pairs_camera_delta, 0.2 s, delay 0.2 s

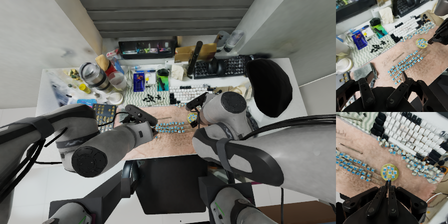R 164 52 673, -4 23 97, 85 -50 15, 5. L -104 54 591, 18 -14 97, 86 51 -8, 88. Camera 714, 4 -21 -98

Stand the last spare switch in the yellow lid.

R: position x=+0 y=+3 z=+6 rotation rx=+0.0 ry=+0.0 rz=+0.1 grip=-4 | L: position x=+0 y=+0 z=+0 grip=+1
